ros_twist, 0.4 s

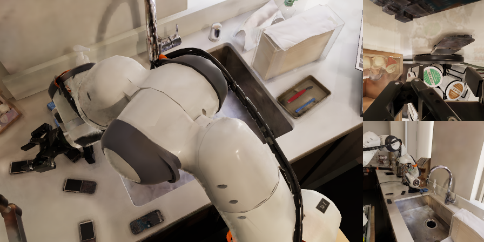R 545 449 47, 16 90 -42, -98 18 1, 59. Camera -4 206 961, 45 -21 -87, -42 -91 0

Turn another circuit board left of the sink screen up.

twist: {linear: {x: 0.000, y: 0.000, z: 0.000}, angular: {x: 0.00, y: 0.00, z: 0.00}}
gripper: {position: 0.060}
